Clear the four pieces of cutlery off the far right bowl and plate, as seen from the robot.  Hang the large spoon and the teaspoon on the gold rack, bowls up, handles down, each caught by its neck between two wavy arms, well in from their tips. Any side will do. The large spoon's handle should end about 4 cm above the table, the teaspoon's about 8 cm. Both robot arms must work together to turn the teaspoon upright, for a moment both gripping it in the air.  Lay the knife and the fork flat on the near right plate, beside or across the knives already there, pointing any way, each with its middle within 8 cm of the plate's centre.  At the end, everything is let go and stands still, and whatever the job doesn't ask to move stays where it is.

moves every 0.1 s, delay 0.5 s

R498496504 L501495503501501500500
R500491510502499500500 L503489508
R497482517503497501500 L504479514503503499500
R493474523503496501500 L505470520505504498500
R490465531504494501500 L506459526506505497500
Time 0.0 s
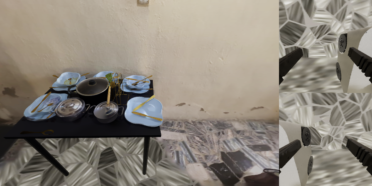C539 R607741214502599514600499499082e609618133 L390741216500599514600499502082e386616135

R488459536505493501500 L508451530507507497500
R486455539505493501500 L509447532508508497500
R485453541505493502500 L509446533508507497500
R485453542506492502500 L509446533508507497500
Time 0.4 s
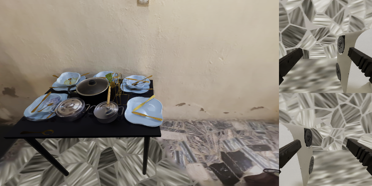C539 R604734220500599516600500502082e610618133 L392732221502598518600498498082e384614134

R485454541506492502500 L510445533508508497500
R485454541506493502500 L510445534508508497500
R485453542506493501500 L510445534508507497500
R485452542505492501500 L509445534508507497500
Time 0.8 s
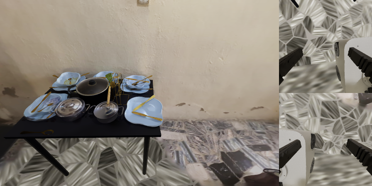C539 R596713237494597523599503514082e614620138 L396707236510595529599494485082e376611133

R484452542505492502500 L509445534508508497500
R484453543506493502500 L510444535508508497500
R484453542506493502500 L510444535509508497500
R484452542506493502500 L510444535509508497500
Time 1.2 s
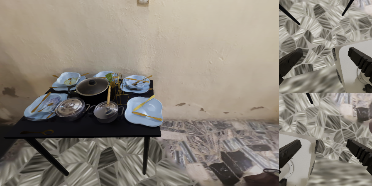C539 R590696252489595528597504524082e617625147 L399686248517591537597492475082e369612137

R484452543506493502500 L510444534508507497500
R484452542506492502500 L510444534508507497500
R484451542506492502500 L510444534508508497500
R483451542506493502500 L509443535509508497500
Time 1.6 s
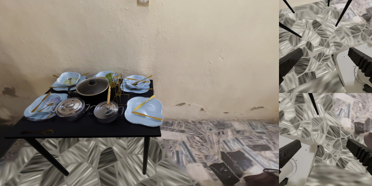C539 R583675270483593533594505535082e619632166 L403662263526585545593491463082e360616149

R483452542506493502500 L509442535509508497500
R483451542506493502500 L510443534508508497500
R483451542506493502500 L510442535509507497500
R483451542506493502500 L509442534509507497500
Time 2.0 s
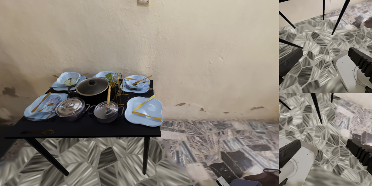C539 R575655287476589538589505546082e618636191 L408639277535579550587491452082e353621170

R484451541506493502500 L509442533509508497500
R484452540506493502500 L509443533509507497500
R484454539505493502500 L509445532508507498500
R487461532504494502500 L508454526506506498500
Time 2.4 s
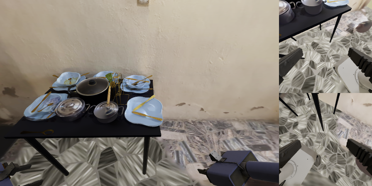C539 R567635305469586541583504555082e615633217 L412614292545570555581494442082e347622197

R489468526504495502500 L506462521506505498500
R493479518503497501500 L505475514504503499500
R497486511502499501500 L503484508502502499500
R499493506 L502492503
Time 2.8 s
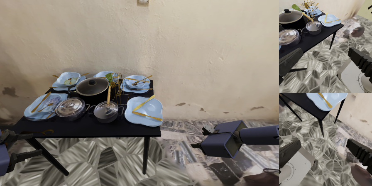C539 R560615321462582543577502564082e610625239 L416591306554562557574497433082e345617222

R501497503 L501498500
R502498502
R501499502
R501499502
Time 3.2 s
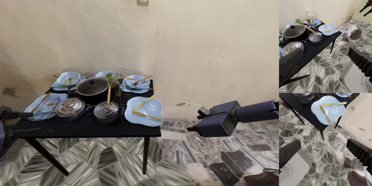C539 R557606329458580544573501568082e608618250 L417580312558558557571500429082e346612234

R501499501
R501498501
R502498502
R502499502
R501499501
R501499501
R502499502
R502499502
R501498501
R501499501 B504499502
R501499502 B509497504
R501499502 B514496506
R501498502 B517494506
R502498501 B518494506
R502499501 B518493506
R501499502 B518493506
